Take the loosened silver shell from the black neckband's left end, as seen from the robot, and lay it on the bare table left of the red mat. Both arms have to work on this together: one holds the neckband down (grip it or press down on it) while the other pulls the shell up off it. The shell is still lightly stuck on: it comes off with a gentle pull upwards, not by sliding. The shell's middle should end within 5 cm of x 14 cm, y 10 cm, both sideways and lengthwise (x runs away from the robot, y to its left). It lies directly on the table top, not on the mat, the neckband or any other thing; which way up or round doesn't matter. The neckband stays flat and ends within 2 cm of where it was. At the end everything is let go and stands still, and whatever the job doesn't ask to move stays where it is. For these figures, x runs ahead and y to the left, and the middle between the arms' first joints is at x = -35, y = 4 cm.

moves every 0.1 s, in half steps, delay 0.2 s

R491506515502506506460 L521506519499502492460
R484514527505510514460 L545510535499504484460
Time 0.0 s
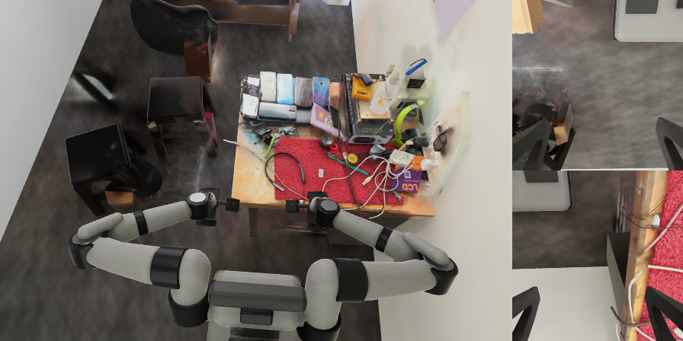C564 R553776335501600503508496600089e603689276 L459777338498600498495498400090e403689290

R479520538507514518460 L561516544496506478460
R478526530503514518474 L565520540494506476460
R474524530503514518490e495524520 L565520544496506474468e518532535
R481518519503508512500e493508515 L544512525497506484484e514514523
R484514523505508512500 L544508527499506486500
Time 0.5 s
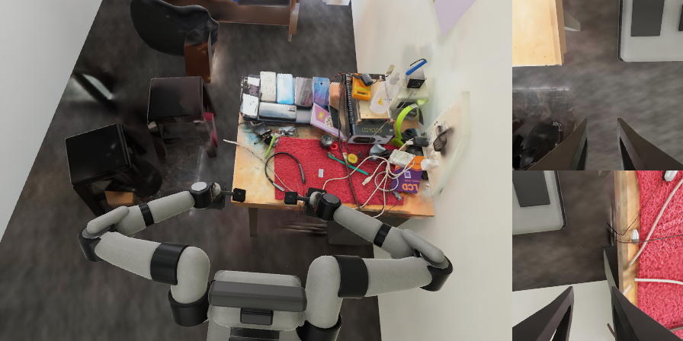C564 R549778342491599508518493598030e603694278 L469780348512599496493497400016e405696295

R479510538507512516500 L555508538499506480500
R475516542507514518500 L566510549498506476500
R485522515503510512500 L546514521495504484500
R481520515503510514500 L547514519495506484500
R478518528505512516500 L557512534496506478500
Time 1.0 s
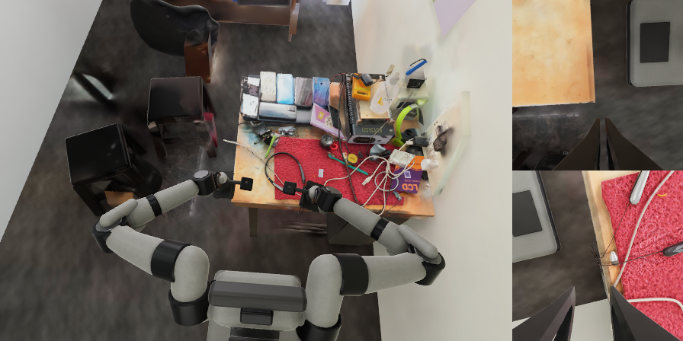C564 R545781350481597514528491596029e602699282 L479783358527596495489498401005e409703302

R477520538505514518500e493532515 L563514546496506476500
R481518517501508512500e495520510 L547510519495506484500
R483516521503510512500 L548510521497506484500
R480516531507512516500 L555510534497506480500
R474522536507514520500 L563514544496506476500
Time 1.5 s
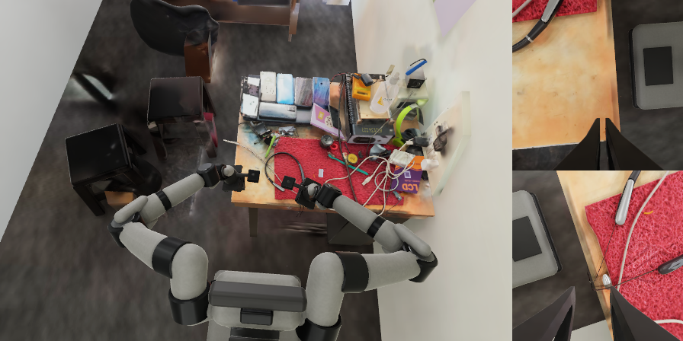C564 R541784356471594520537492593029e601705284 L490787366540591492486498401005e414712307

R483520515503510512500 L550510521497506484500
R483518519503510512500 L548510523499506484500
R480518529503512516500 L553510536499508480500
R478522534505514518500 L557514542497506480500
R481520517503510512500 L550510523497506486500
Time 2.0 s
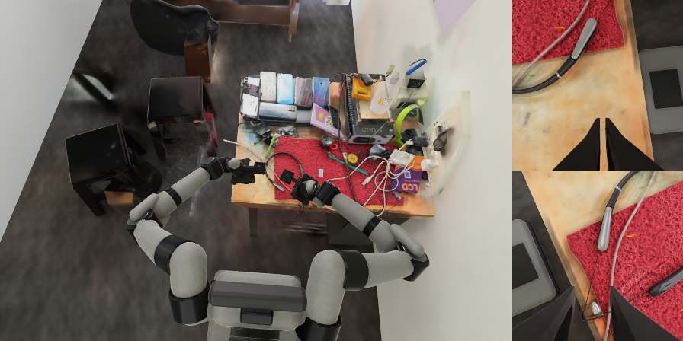C564 R536787364463589528546492588029e600712285 L500790376554584489483498401005e422721311

R485516513503508510500 L543506517499506488500
R487512517503508510500 L536504522499506488500
R489512517503508510500 L532504522499504488500
R489512511501508508500 L533502514499504490500
R491510509500506506500 L529502510499504492500
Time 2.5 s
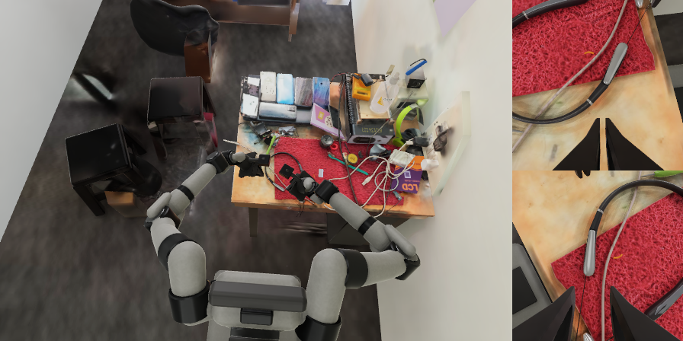C564 R533789370457584534553494585029e598719287 L509793383563577486481498402005e432728315

R495510508500506506500 L523500508500504494500
R496510506502504506500 L519500507502504496500
R496508504 L516500505502504496500
R496508504500504502500 L514500505
R498506506 L512500503500504496500
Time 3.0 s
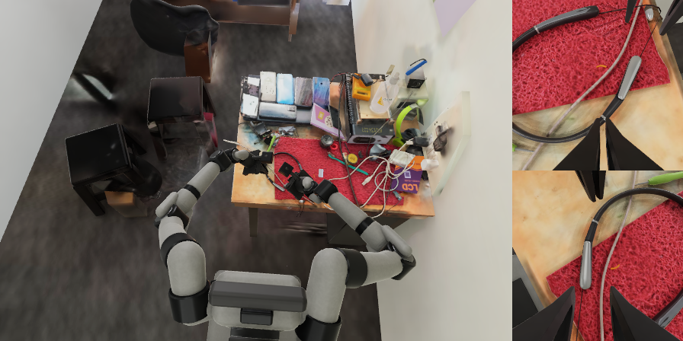C564 R531791372454581536556495583029e597722287 L513794386567573485479499402005e438730317

R498508504500504504500 L514498505
R500510502 L512498503
R502508500 L512496499
R498504498 L508494499
R498504498 L504496500
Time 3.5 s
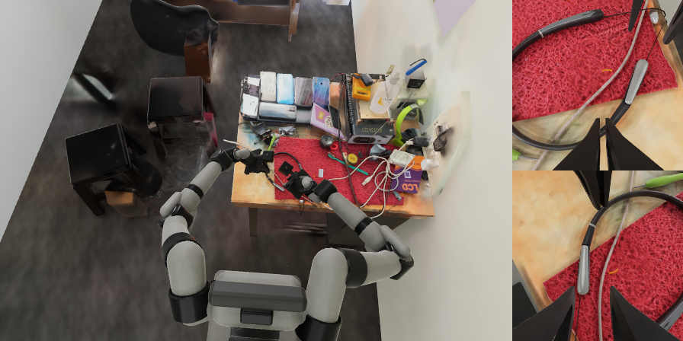C564 R530791374453580537557496582029e596723287 L515795388568571485479499402005e441731318

R498504498 L504496500
R498504498 L506496500
L504496500
hold
hold
hold
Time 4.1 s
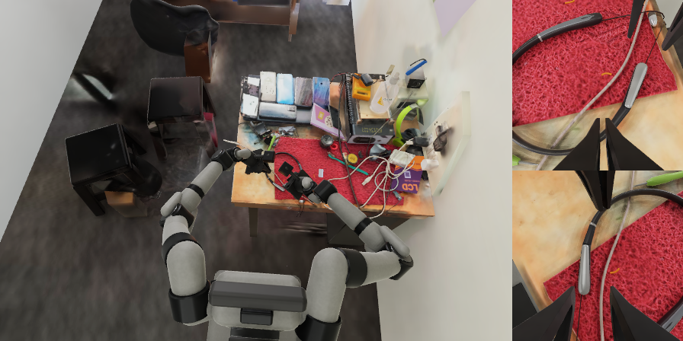C564 R530792373453580537558496582029e596724287 L516794387568571484478499402005e441731318

R488516499 L505510486
R476532500500502500500 L508518473
R480528499 L506518475
R490530497 L499528488
R498530500 L498526498498498498500
R500532498 L500528498
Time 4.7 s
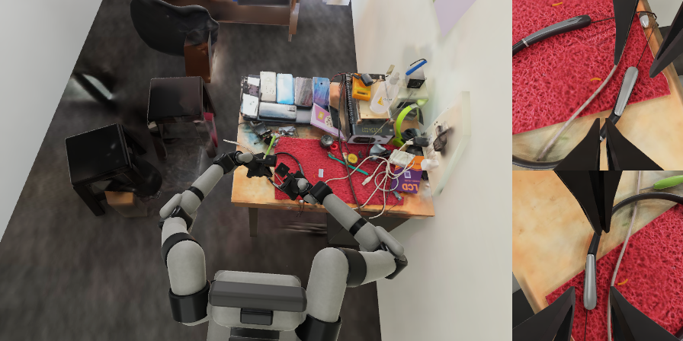C564 R526795374452579538559497581029e594727288 L517796384568571483476500403005e440732317

R496526496 L504522496
R500516498 L506512498
R502516500 L504510500
R504516500 L502510500
R504518498 L500512500
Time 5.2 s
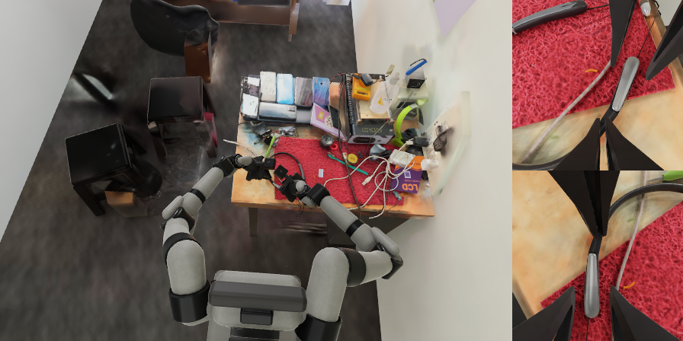C564 R526800374452579538559497581029e592730288 L516801383568571482476499403005e441734316

R502516496 L500512502
R502516498 L502512502
R502516498 L504512502
R502510498 L504508502
R500506496 L502504500
